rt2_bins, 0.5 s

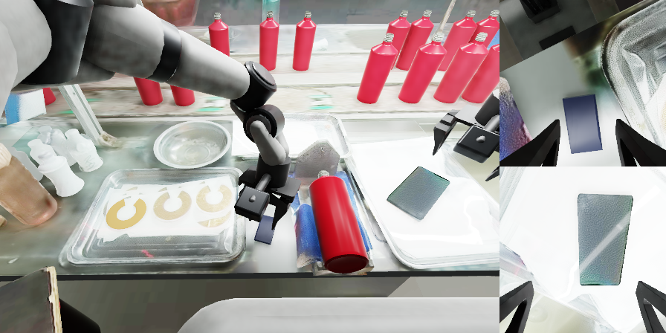R 406 -342 139, -1 0 -100, 76 65 0, 89. L 337 40 53, -31 14 -94, 41 91 0, 45. Base. Camera 66 63 467, 71 0 -70, 0 -100 -1

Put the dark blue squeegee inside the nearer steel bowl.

0 128 128 128 128 128 128 0 130 127 122 126 116 133 110 128 128 128
